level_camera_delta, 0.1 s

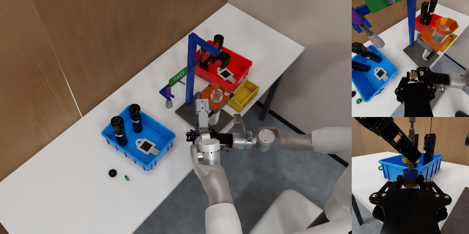R 77 1104 621, -100 1 4, 4 0 100, 30. L 77 1053 621, -9 70 70, 99 1 13, 26. Camera 1183, 0 84 55, 100 0 0

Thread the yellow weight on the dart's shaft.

R500500500500500500470 L502510500499500500474
